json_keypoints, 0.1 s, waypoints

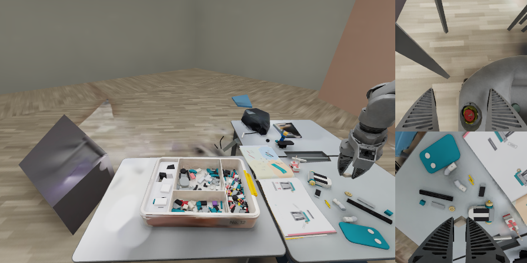R 514 -564 129, 16 -27 -95, 59 80 -13, 27. L 204 265 -207, 35 0 -94, 0 -100 0, 119. Base. Camera 43 24 590, 86 1 -50, 2 -100 0
{"right": {"points": [495.2, -530.9, 243.2, 500.4, -582.7, 132.4, 528.2, -544.8, 126.2]}, "left": {"points": [162.7, 265.5, -94.0, 204.3, 195.8, -206.5, 204.6, 334.6, -206.7]}, "base": [0.0, 0.0, 0.000]}

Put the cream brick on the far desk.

{"right": {"points": [508.9, -622.0, 202.6, 515.7, -675.2, 93.0, 543.8, -640.4, 87.1]}, "left": {"points": [162.7, 265.0, -94.4, 204.1, 195.9, -207.2, 204.2, 334.7, -206.8]}, "base": [-0.1, 0.0, 0.000]}
